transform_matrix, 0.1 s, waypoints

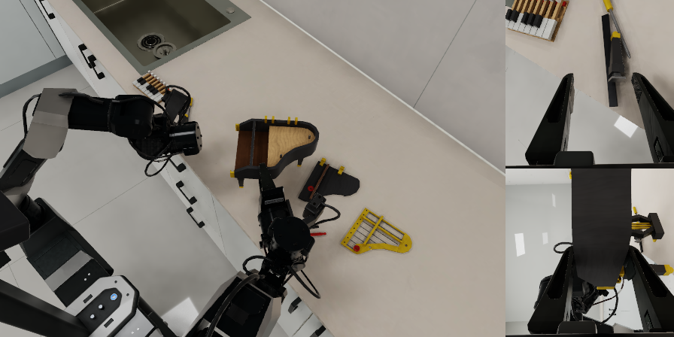R 382 -171 141, 63 78 -1, -2 0 -100, 40. L 392 132 65, 63 51 -58, 31 -85 -41, 52. Camera 96 -385 750, 40 33 -85, 63 -77 -1
right matrix: 0.778 -0.017 0.628 0.382 -0.628 0.005 0.778 -0.171 -0.016 -1.000 -0.007 0.141; gripper: 0.040
left matrix: 0.710 0.314 0.631 0.392 -0.078 -0.855 0.513 0.132 0.700 -0.413 -0.582 0.065; gripper: 0.052

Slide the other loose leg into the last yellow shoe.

right matrix: 0.780 -0.020 0.626 0.381 -0.626 0.005 0.780 -0.170 -0.019 -1.000 -0.009 0.142; gripper: 0.000
left matrix: 0.802 0.070 0.593 0.398 -0.242 -0.870 0.430 0.140 0.546 -0.488 -0.681 0.059; gripper: 0.054
